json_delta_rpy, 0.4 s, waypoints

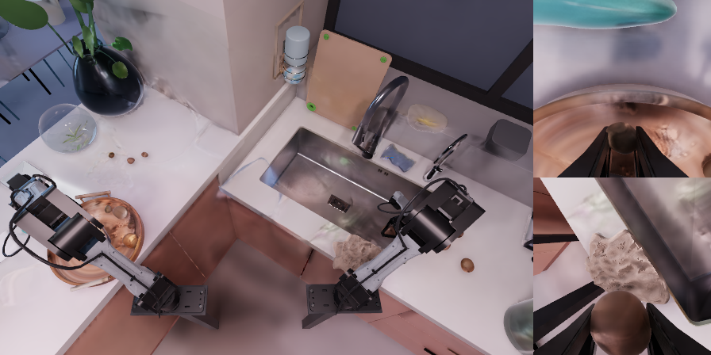R 202 -426 7, 2 48 -88, 30 -84 -45, 40. L 234 589 37, 9 16 -98, 84 -54 -1, 21. Camera -135 -20 968, 49 -1 -87, -1 -100 1

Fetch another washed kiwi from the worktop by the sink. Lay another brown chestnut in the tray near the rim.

{"right": {"position": {"x": 45.7, "y": 38.5, "z": 26.7}, "rotation": {"roll": 7.5, "pitch": -1.4, "yaw": -5.7}, "grip": 0.36}, "left": {"position": {"x": 5.8, "y": 4.9, "z": -15.6}, "rotation": {"roll": 1.2, "pitch": -1.2, "yaw": -0.7}, "grip": 0.17}}
